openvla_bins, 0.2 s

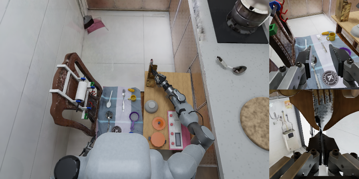R 132 -147 1290, -64 -76 16, -75 56 -35, 6. L -228 293 1062, 24 -67 70, 97 24 -10, 28. Camera 1420, 1 -41 -91

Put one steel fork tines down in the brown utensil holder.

128 131 133 128 128 128 0 128 128 128 128 128 128 71
